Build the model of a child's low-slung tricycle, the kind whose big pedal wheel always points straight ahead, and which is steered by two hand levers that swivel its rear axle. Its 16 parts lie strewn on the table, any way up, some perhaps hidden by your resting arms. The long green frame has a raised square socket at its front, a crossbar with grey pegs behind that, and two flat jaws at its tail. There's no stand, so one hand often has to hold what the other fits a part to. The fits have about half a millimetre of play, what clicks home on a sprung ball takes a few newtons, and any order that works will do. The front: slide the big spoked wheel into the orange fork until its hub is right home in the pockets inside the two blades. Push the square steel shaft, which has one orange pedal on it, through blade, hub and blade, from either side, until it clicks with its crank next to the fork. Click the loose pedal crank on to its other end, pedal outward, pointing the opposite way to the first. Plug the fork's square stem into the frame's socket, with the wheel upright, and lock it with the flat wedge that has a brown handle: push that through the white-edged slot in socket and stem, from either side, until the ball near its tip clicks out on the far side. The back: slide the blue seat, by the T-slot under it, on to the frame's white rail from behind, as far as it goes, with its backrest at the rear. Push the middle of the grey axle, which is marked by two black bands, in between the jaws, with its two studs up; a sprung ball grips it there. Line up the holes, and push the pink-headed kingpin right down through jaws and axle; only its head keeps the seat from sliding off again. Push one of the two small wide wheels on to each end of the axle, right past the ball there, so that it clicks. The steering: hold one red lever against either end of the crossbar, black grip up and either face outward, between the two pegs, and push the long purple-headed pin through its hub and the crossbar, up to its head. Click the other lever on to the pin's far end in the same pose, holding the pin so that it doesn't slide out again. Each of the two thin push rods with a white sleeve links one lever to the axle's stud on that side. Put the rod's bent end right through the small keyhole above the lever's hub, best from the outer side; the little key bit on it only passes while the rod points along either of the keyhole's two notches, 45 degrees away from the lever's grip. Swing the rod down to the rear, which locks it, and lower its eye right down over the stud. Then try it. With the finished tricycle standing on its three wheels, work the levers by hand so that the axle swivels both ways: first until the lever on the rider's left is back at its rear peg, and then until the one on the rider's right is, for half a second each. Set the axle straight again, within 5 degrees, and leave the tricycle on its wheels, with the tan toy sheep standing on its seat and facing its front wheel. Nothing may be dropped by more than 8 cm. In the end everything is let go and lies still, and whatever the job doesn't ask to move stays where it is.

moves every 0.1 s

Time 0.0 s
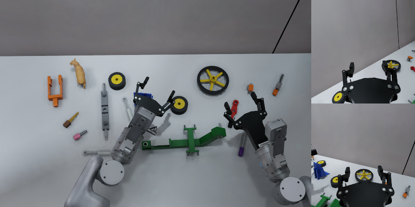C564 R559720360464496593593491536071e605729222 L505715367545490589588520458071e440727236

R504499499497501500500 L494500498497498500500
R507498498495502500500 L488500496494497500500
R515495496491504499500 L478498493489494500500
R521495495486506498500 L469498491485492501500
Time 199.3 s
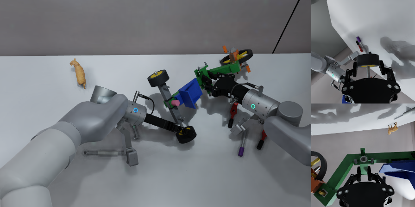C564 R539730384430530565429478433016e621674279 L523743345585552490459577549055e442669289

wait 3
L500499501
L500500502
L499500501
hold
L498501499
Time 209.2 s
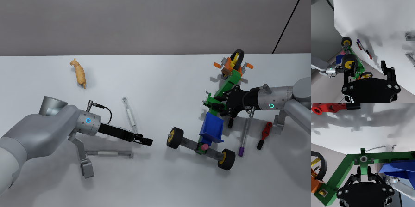C564 R543731361430567523468499405016e622656279 L495737336586551493459576550064e419661277

R470512477498486488490 L501502497
R470512479499487488490 L501502497
R478509485499490491490 L500501498
R476510487499491493490
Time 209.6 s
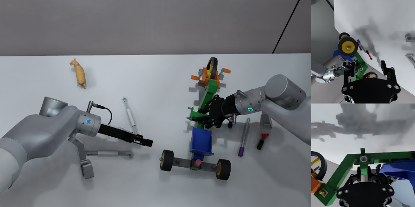C564 R533735354437577511484501401016e614653284 L495738335586551493459576550064e419661277

R473513487499491491490e476501512
R470513485499491491490
R468513486499492493490
R472514489499493494490
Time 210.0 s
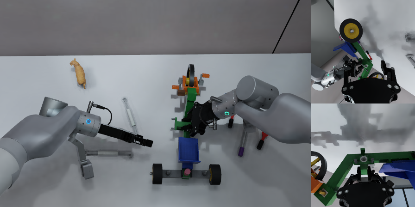C564 R521740348445583503496501400016e604653289 L495738335586551492459576550064e419661277

R475514490499494495490
R484511493499496496490
R490512495499497497490
R493515497499498497490
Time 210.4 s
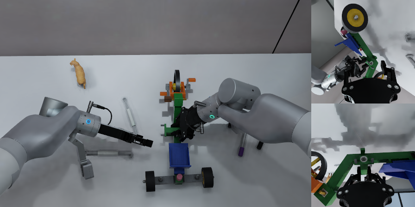C564 R515744346449586500501500400016e597655291 L495738335586551492459576550064e419661277

R493515497
R494512497500499498490
R497508498
R498507499
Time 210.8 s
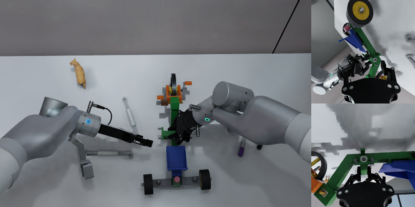C564 R514747345450586499502500400016e595656292 L495738335586551492459576550064e419661277

R499509499
R499510499
R499509499
R499507499
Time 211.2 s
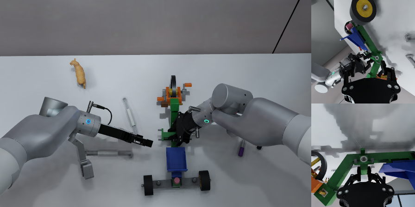C564 R514749345450587499502500400016e594658292 L495738335586551492459576550064e419661277

R499507499
R499505500
R499504499
R499502499
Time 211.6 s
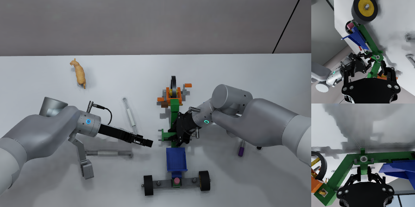C564 R514750345450587499502500400016e594658292 L495738335586551492459576550064e419661277

R499502499
R499502499
R499502499
R499502499
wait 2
R501500500500500500514
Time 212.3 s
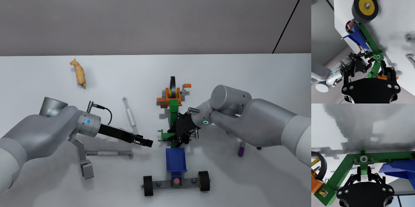C564 R513751345450587499502500400016e594658292 L495738335586551492459576550064e419661277

R501499500500500500512
R501499500500500500509
hold
hold
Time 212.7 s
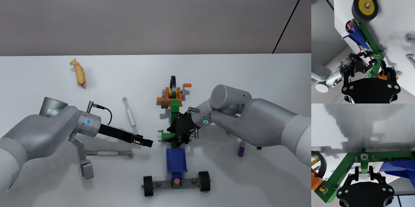C564 R513750345450587499502500400026e594658292 L495738335586551492459576550064e419661277

hold
R504496499
R506491500
R512483501
R515477501
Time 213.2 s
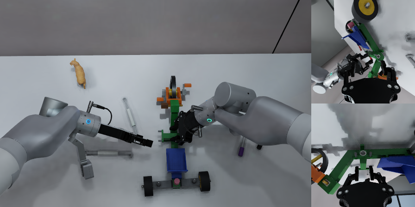C564 R516746345450587499503500400026e596655291 L495738335586551492459576550064e419661277

R518480503499505500506
R520486503498509499506
R523495504496514497500
R523500505496517497500
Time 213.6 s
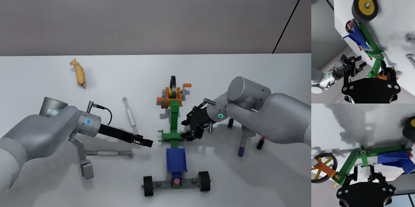C564 R524741346453588503487496401032e603652289 L495738335586551492459576550064e419661277

R523503504496518497500
R524503503495518497500
R524503504495518497500
R524503505496518497500
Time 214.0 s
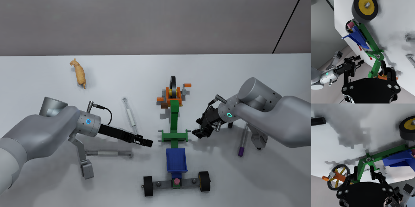C564 R533742348459591509461491409032e608652287 L495738335586551492459576550064e419661277

R524504504496518497500
R524504503495519497500
R524504503495519497500
R524504503495518497500
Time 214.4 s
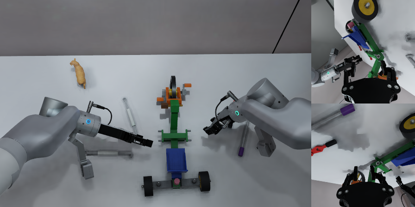C564 R543743350466593513437488424032e612654285 L495738335586551492459576550064e419661277

R524505503495518497500
R524505504495518497500
R525504505495519497500
R526504506496519497500e501494499
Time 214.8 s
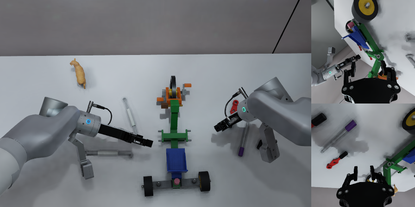C564 R552745351474595514418486445032e615655284 L495738335586551492459576550064e419661277

R526504506496519496500e499491500
R529504507496518495500
R524503505496517496500
R524504505495518496500
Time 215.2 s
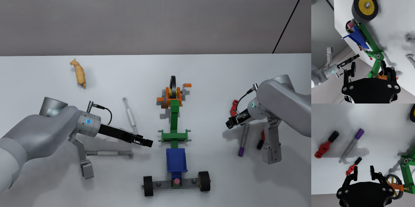C564 R562747353483598513405487470032e615653284 L495738335586551492459576550064e419661277

R524503506496518496500
R524504507496518496500
R524504506496518496500
R524504506496518496500e492496504
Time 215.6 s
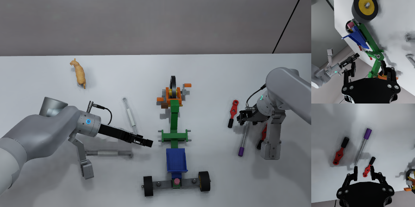C564 R572748355491599510400491498032e613653285 L495738335586551492459576550064e419661277

R524504505496518496500e491497504
R526503506496518495500
R525503506495518495500
R521504505496516496500
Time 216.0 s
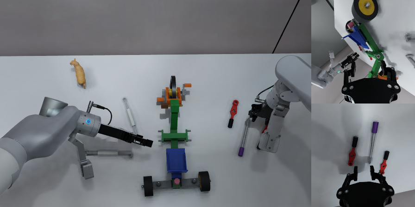C564 R580749357497600505402496522032e610652286 L495738335586551492459576550064e419661277

R515504504498511498500
R512503502498509498500
R511503502497509498500
R510503502498507498500
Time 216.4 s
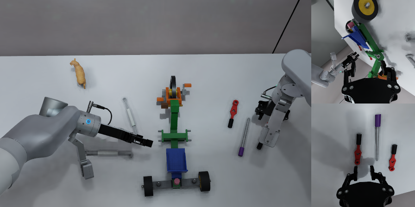C564 R586750358501600502407500538032e608654287 L495738335586551492459576550064e419661277

R510503502499506498500
R507503501498506499500
R507503501498505499500
R507502501499505498500
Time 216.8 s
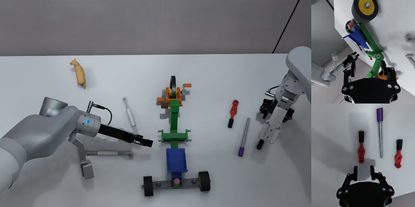C564 R590750359503600500411502545032e607656288 L495738335586551492459576550064e419661277

R506502501499505498500
R503502501499503499500
R501502500
hold
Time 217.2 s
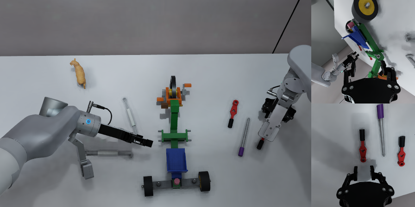C564 R591750359504600499413504549032e606657288 L495738335586551492459576550064e419661277

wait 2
R500510499
R500519498500500501500
R500524497
R501524498
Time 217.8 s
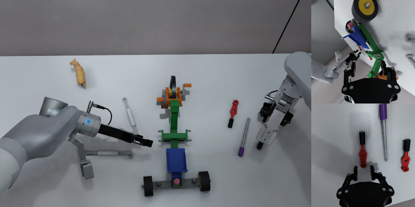C564 R591758359503600499413503549032e605660289 L495738335586551492459576550064e419661277

R501518499
R501512499
R501506500500500500476
R500504500500500500476
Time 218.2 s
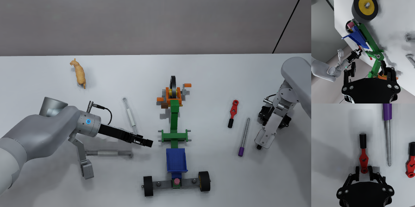C564 R591762358503600498413503549020e604663289 L495738335586551492459576550064e419661277

R500502501500500500476
R500502500500500500483
R500502500500500500483
R500501500500500500483
hold
R500497499
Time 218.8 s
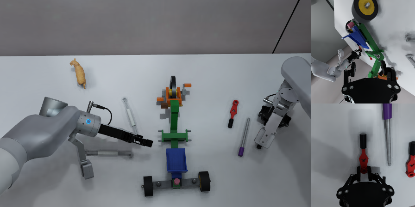C564 R591762359503600499413503549017e604663289 L495738335586551492459576550064e419661277

R500493499
R500485500
R503478501
R503480502
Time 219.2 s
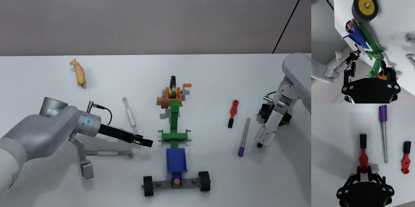C564 R590757358503600498413503548017e605660289 L495738335586551492459576550064e419661277

R503485501
R503492500
R503496501
R503498500
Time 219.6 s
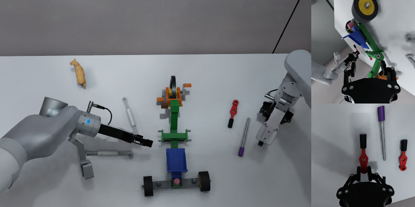C564 R590754358503600498412503548017e606658289 L495738335586551492459576550064e419661277

R503498500
R503498500
R503498500
R502498500
hold
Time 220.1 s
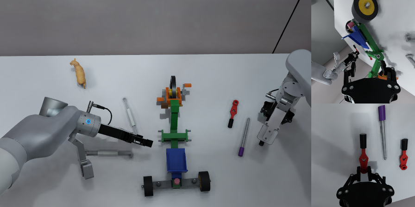C564 R591754358503600498413503549017e606658288 L495738335586551492459576550064e419661277

hold
hold
hold
R492499499500501502490 L503500500502500502465
R483498497501503503490 L505499499504500504465
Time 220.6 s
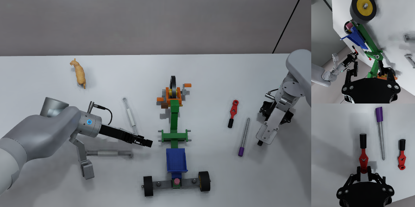C564 R589753358501600499414502550017e607657288 L495738335584554493456574551043e418660276

R473497495502505504490 L509495498506500505477
R466495494502506506490 L511493498508500506494
R467495494502505506490 L512492497507500505500
R468496494502505506490 L512492497507500505500
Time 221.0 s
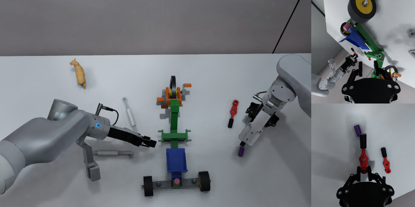C564 R576752356494600502419494558017e609655287 L499737334579562500450564558029e416656274

R465496493502506506490 L512493498509500507500
R465495494502506506490 L513493498509500506500
R465495494502505506490 L513493497508500506500
R465495494502506506490 L512494497508500507500
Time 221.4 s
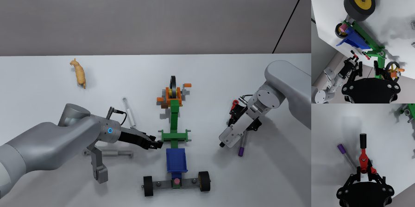C564 R562750353486599506426486565017e609654287 L503736334571570509443551564029e414653272

R466495493502506506490 L513493497508500506500
R465495493503506506490 L513497498505500504500
R464495493503506506490 L512502499504501503500
R465495493502505506490 L512504500504501502500
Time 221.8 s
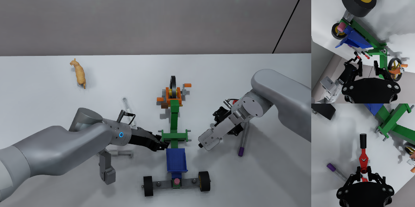C564 R548748351478597511434477572017e609653287 L507736334567573515439542568029e415651273

R468496494502505505490 L510504498
R471497494502504504490 L507504498
R474498494501502504490 L505503499
R479499495501502503490 L504503500
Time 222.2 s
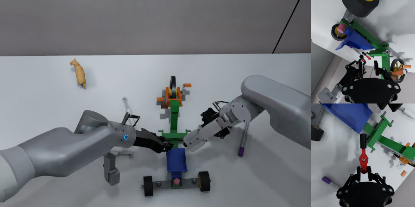C564 R539746349474595515441472576017e609653287 L509737334567573515440541569029e416652274

R483500496501502502490 L504502501
R486500496 L503502500
R488500497500500501490 L502501500
R488500497e499506501
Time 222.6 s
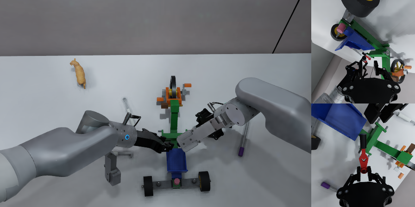C564 R535746349472595517443470577017e608653287 L510737334567573515440541569029e416652274

R488501497500500502490e500507501
R489501496500501502490
R491500497
R491500497501500501490
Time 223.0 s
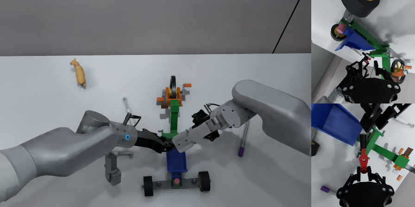C564 R532746348471594517445469578017e608655287 L510738334567573515440541569029e417652274

R492500498
R495501498
R497501499
R497501499
R497501499
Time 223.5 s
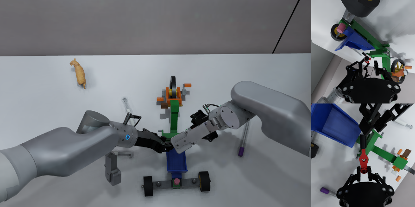C564 R531745348471594518445468577017e608655287 L510738334567573515440541569029e417652274

R497501499
R498501500
hold
hold
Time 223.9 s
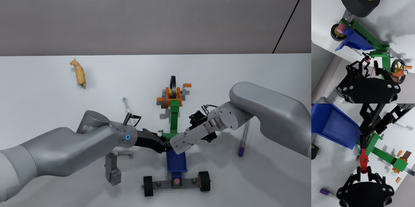C564 R531746347470594518445468577017e607655288 L510738334567573515440541569029e417652274

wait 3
L505504501
L509508502
L507507500
L505507500
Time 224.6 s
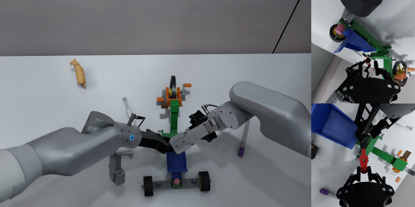C564 R531746347470594518445468577017e607655288 L513740334567573515440541569029e419653276

L505507501
L506507500499500500500
L505506500
L503503501
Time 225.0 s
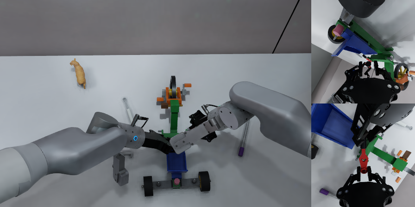C564 R531746347470594518445468577017e607655288 L515742335567573515440541568029e420655278

L503503501
L504504501
L503505500500500500478
L502503500500500500478
